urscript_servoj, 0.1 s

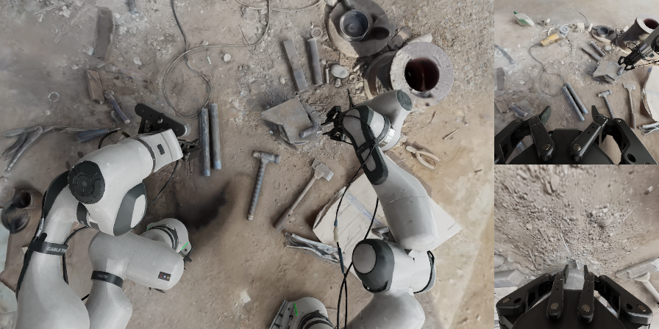R joints 0 63 25 -65 1 116 66, 669 -22 35, -25 33 -91, -80 -60 0, 37. L joints 8 -63 5 -164 -3 129 11, 349 363 394, 48 -2 -88, 1 -100 3, 89. Camera 303 144 1172, 8 3 -100, 49 -87 1
servoj([-0.0044, 1.1031, 0.4419, -1.1381, 0.0100, 2.0167, 1.1589]) # right
rq_move(150) # right
servoj([0.1441, -1.0966, 0.0844, -2.8647, -0.0517, 2.2438, 0.1937]) # left
rq_move(1) # left

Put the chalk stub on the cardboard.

servoj([-0.0056, 1.0994, 0.4421, -1.1499, 0.0123, 2.0244, 1.1578]) # right
rq_move(151) # right
